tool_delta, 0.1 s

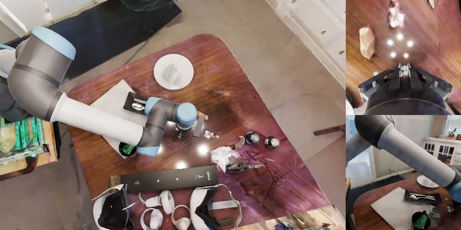R 52 929 186, 0 100 0, -33 0 -94, 18. Camera 948, 0 96 27, 100 0 0

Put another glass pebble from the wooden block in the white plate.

R498501493500500500482
